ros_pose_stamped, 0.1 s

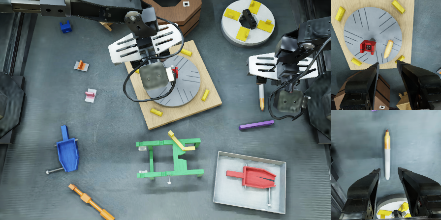R 61 -264 50, 1 1 -100, 6 100 1, 31. L 85 26 115, 1 -11 -99, -29 95 -11, 32. Camera -247 -8 722, 33 1 -94, 0 -100 0
right_pose: {position: {x: 0.0615, y: -0.2635, z: 0.0500}, orientation: {x: 0.029, y: 1.000, z: 0.007, w: 0.005}}
right_gripper: {position: 0.0310}
left_pose: {position: {x: 0.0848, y: 0.0261, z: 0.1149}, orientation: {x: 0.144, y: -0.988, z: 0.057, w: 0.001}}
left_gripper: {position: 0.0316}

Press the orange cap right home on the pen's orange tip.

right_pose: {position: {x: 0.0571, y: -0.2626, z: 0.0490}, orientation: {x: 0.024, y: 1.000, z: 0.004, w: 0.001}}
right_gripper: {position: 0.0315}
left_pose: {position: {x: 0.0792, y: 0.0288, z: 0.1002}, orientation: {x: 0.088, y: -0.995, z: 0.051, w: 0.004}}
left_gripper: {position: 0.0317}
